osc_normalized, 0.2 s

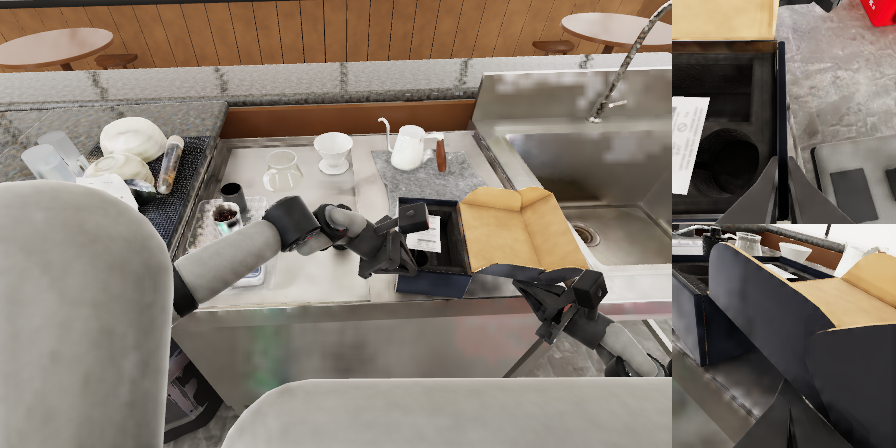R 398 -260 46, 78 62 -11, 63 -76 19, 0. L 412 -65 74, -11 -76 -64, -99 14 0, 6. Base. Camera 61 59 550, 70 1 -72, 0 -100 -2

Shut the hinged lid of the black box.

[0.019, -0.003, 0.111, 0.010, -0.006, 0.024, 1.00, 0.004, 0.008, 0.007, 0.010, 0.010, 0.000, 1.00, 0.000, 0.000, 0.000]
